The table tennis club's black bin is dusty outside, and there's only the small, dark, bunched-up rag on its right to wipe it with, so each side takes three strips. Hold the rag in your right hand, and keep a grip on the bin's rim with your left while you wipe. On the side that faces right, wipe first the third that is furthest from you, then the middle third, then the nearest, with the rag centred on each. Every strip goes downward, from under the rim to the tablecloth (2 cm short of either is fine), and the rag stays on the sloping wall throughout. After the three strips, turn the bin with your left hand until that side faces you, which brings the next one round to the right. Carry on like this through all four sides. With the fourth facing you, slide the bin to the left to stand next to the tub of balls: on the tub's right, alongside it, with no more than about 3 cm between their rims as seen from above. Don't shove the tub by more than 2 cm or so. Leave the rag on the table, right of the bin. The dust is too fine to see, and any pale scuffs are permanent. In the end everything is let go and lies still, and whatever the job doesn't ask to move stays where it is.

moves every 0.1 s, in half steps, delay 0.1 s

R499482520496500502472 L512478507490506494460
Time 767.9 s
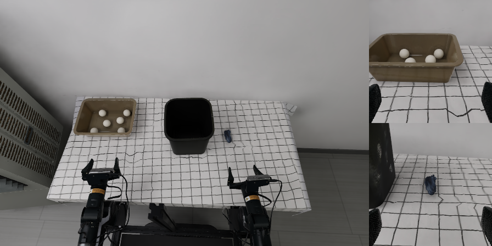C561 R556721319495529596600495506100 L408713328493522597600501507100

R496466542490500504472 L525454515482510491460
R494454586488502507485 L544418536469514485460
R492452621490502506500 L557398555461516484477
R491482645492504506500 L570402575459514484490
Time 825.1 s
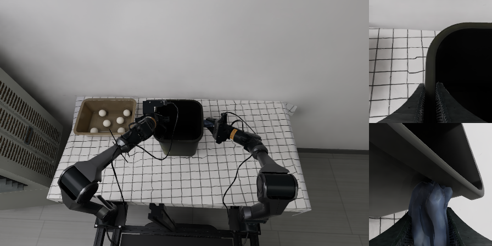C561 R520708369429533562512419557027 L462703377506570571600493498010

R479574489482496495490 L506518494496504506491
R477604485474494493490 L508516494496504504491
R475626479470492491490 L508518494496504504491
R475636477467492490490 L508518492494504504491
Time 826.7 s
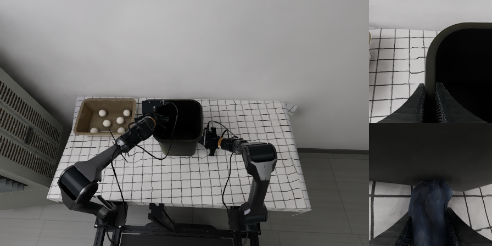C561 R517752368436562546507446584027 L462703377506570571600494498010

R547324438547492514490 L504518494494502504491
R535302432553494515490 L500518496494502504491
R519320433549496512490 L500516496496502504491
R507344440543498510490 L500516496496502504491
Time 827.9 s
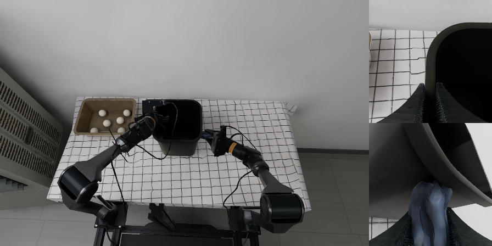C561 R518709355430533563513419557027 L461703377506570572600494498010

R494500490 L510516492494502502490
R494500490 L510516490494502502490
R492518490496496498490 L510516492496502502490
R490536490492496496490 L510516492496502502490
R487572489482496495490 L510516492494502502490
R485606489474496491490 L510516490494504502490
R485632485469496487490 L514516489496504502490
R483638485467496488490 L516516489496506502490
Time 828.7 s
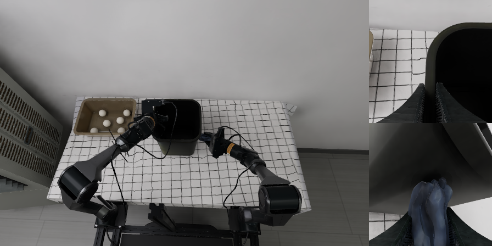C561 R517719355431540560512424564027 L460703378505570572600495499010

R485634485469496487490 L517516489494506502490
R487630483469498487490 L517516489494506502490
R489612483473498487490 L517516489496506502490
R489596484479498489490 L517516489496506502490
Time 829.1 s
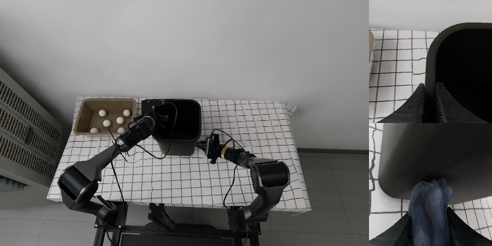C561 R515740354434554552510438578027 L460703378504570572600495499010

R491572488486496491490 L516516489494504502490
R494554492490496492490 L516516489494504502490
R494536494494494494490 L516516489494504502490
R494524494498494496490 L516516489494504502490
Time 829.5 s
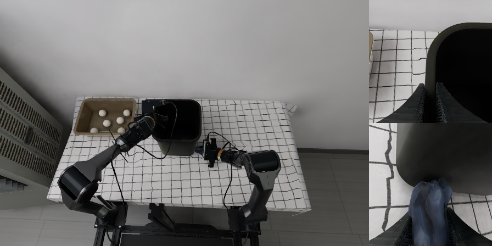C561 R514752353437562547509446584027 L460703378505570572600495498010

R516510493502494498490 L510504492496504502490
R538502490502494498490 L504490494
R556486497491514512490 L512488507496522502490
R568470503477534525490 L517486523498536502490
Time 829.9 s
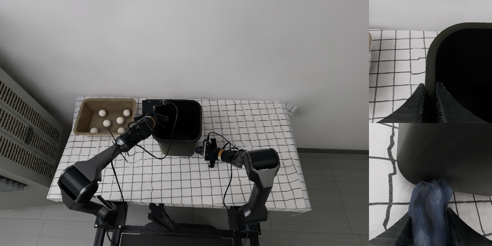C561 R516753353436562546508446584027 L461703377506570571600495496010

R573472511464556542490 L524488541500556502490
R553482509473544531490 L520488537502546502490
R553492509470550536490 L524488541502552502490
R538498504481534523490 L518488531502540502490
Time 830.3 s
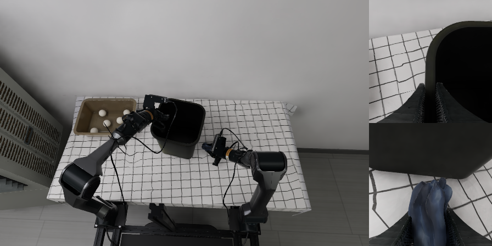C561 R524749355437558551536463586027 L466703382525572565596493471010

R551508510472548533490 L530486539504556502490
R559520515464560540490 L538486544502568502491
R557532513464558540490 L550484544504580502491
R547540510471548531490 L556484535504582500491
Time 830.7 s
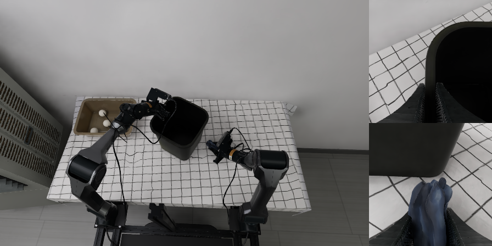C561 R529750358440555559562486577027 L473703389544571554582493443010

R532530502485528517490 L555484519502576500491
R524516497492516506490 L553488509500570500491
R520506495496508502490 L540492504500558502491
R516504493 L530494501500548502491
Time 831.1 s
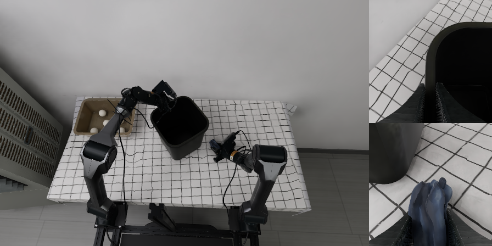C561 R532754360444554563574499567027 L483703394563571532552493415010

R516504493 L518498497500534502491
R516504493 L508498496498524504491
R512504493 L498498498498514504533
R506502494 L492498498498508504533
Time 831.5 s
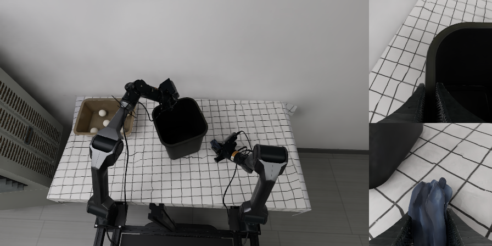C561 R534754359445554563575500566027 L489704394568571519534492406014

R502502496 L488494499500502502523
L490470504504496498500
L492460506506494496500
L490460506506494496500
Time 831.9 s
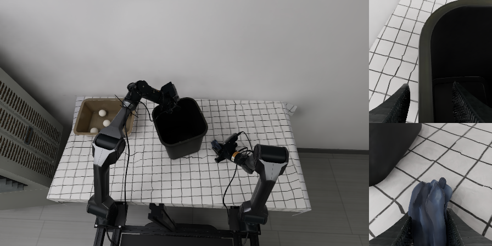C561 R534755359445555563576501565027 L488709392566574513530490405041

L492462506506494496500
L494446506508494492500
L496436506508494490500
L488436505505486488500
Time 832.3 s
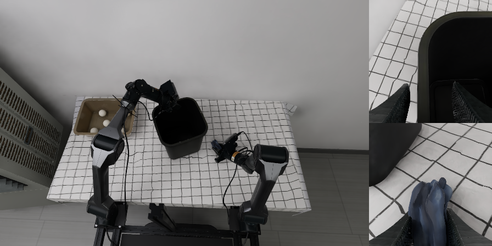C561 R534755359445555563576501565027 L488704392568572516531492405041

L482440501503480488500
L467456488502456490500
L457470478502434492500
L442484467504410494500
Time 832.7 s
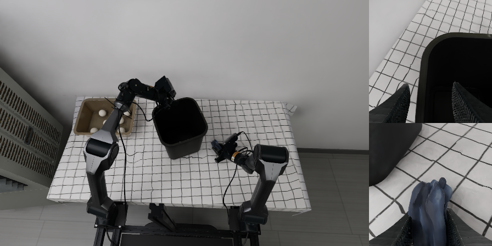C561 R534755359445555563576501565027 L484695390568568527544492411041

L434490459506396498500
L436498459504400500500
L451494472506420496500
L455500472504430498500
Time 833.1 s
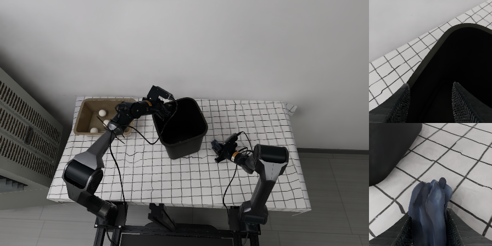C561 R534755359445555563576500565027 L474693382543569558583494445041

L463496478506440498500
L460500466504432498500
L467500472504444500500
L454506458502426500500
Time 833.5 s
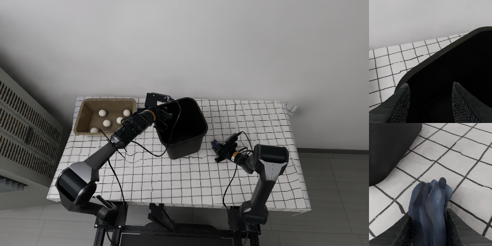C561 R534755359445555563576500565027 L469692377519567571597495478041

L454510452502422502500
L449512446502416502500
L460510460502434502500
L473510473500452502500
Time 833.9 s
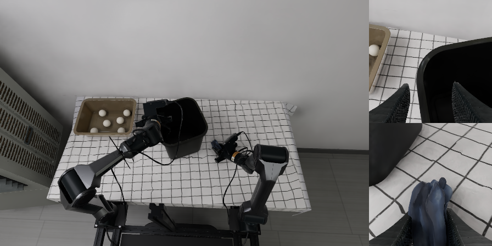C561 R534755359445555563576500565027 L462693368489567573598496519041

L485506489500474502500
L494504498502488504500
L498502504502494504500
L500502504
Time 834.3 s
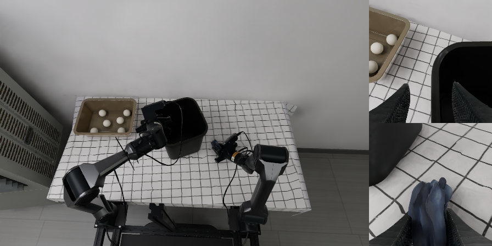C561 R534755359445555563576500565027 L459694365478567571594495533041

L500502504
L500502504
L500502504
hold
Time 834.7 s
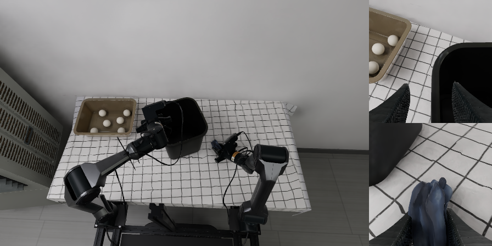C561 R534755359445555563576500565027 L459694366477566571594496534041

hold
hold
hold
R500500500500500500540 L504530502494500498500
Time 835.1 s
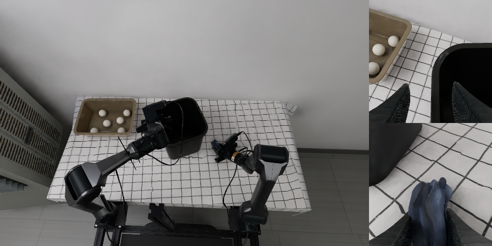C561 R534755359445555563576500565027 L459694366476566571594497534041

R500500500500500500540 L508562502490500496500
R500500500500500500538 L510568502488500495500
R500500500500500500518 L508566500488500495500
L506542502492502494460
